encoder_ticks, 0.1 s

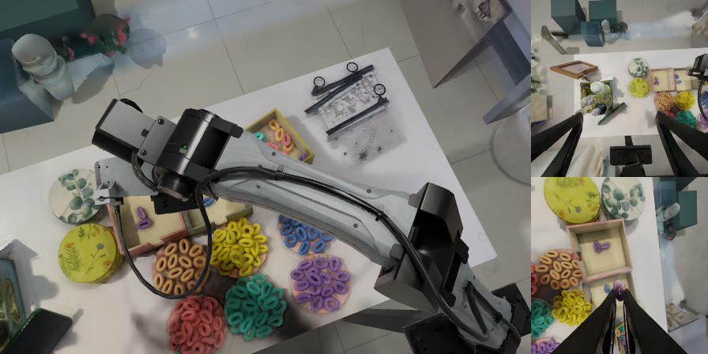R joints 46 134 130 -65 0 -36, 374 76 137, 25 26 -93, 96 -18 21, 13. L joints 12 77 99 -83 6 12, 279 350 319, 48 -1 -88, -3 -100 -1, 98. Camera 150 -4 759, 28 -10 -96, -35 -94 0
2569,3568,3522,1310,2044,1644,13,2185,2926,3173,1099,2118,2186,98

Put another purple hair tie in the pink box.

2611,3663,3546,1382,2052,1647,10,2185,2926,3173,1099,2118,2186,98
